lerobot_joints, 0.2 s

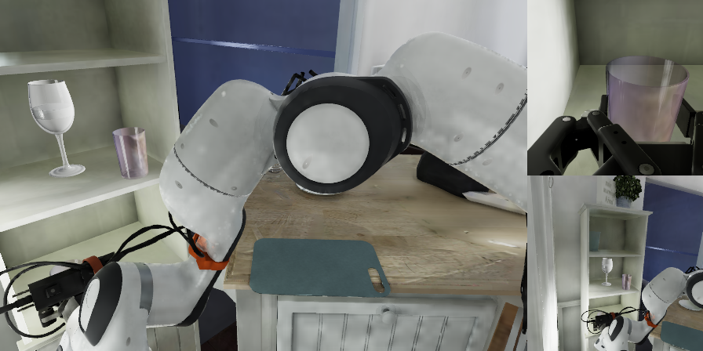R joints 27 61 5 -84 -136 122 -27, 770 315 -2, 98 -12 -16, -12 -99 0, 62. Camera 87 479 496, 61 -68 -40, -74 -67 0
{"j1.pos": 26.5, "j2.pos": 61.3, "j3.pos": 5.3, "j4.pos": -84.3, "j5.pos": -135.6, "j6.pos": 122.0, "j7.pos": -26.7, "grip.pos": 69}

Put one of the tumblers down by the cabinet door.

{"j1.pos": 26.7, "j2.pos": 64.0, "j3.pos": 5.1, "j4.pos": -81.0, "j5.pos": -136.5, "j6.pos": 122.0, "j7.pos": -26.9, "grip.pos": 24}
